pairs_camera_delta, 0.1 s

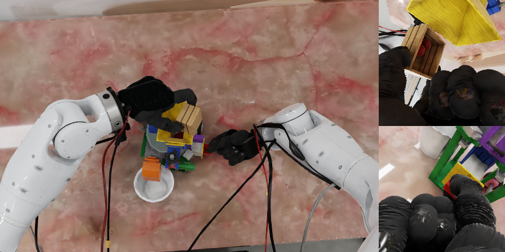R 45 56 1200, -100 -6 2, 1 -40 -92, 6, tips 21 -136 192, 12 -157 192, 8 -122 129, 21 -120 123, 32 -118 111. L -13 -22 985, 77 51 37, 43 -86 29, 42, tips -14 116 191, -13 173 194, -1 122 126, 9 123 120, 18 125 100. Camera 1214, 0 -35 -94

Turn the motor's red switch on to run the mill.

R: grip=-6 thumb thumb_x=+0 thumb_y=+0 thumb_z=+0 index index_x=+0 index_y=+0 index_z=+0 | L: position x=-12 y=-3 z=+7 rotation rx=-6.3 ry=+11.1 rz=-4.5 grip=-13 thumb thumb_x=+0 thumb_y=+0 thumb_z=+0 index index_x=+0 index_y=+0 index_z=+0 middle middle_x=+0 middle_y=+0 middle_z=+0 ring ring_x=+0 ring_y=+0 ring_z=+0
